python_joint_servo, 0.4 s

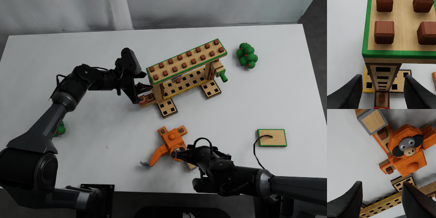R joints 76 82 -38 -43 37 -69, 155 -48 118, 47 22 -86, 2 97 26, 45. L joints -8 94 -64 -51 48 87, 365 118 193, 30 -64 -70, -91 -42 0, 46. Camera -2 -2 869, 37 8 -93, 2 -100 -8
right.servo_j([1.320, 1.440, -0.670, -0.756, 0.646, -1.206])
right.gripper.move(0.045)
left.servo_j([-0.145, 1.634, -1.116, -0.883, 0.835, 1.522])
left.gripper.move(0.046)

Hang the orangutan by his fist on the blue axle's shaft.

right.servo_j([1.440, 1.518, -0.603, -0.878, 0.603, -1.311])
right.gripper.move(0.046)
left.servo_j([-0.145, 1.634, -1.117, -0.883, 0.835, 1.522])
left.gripper.move(0.045)
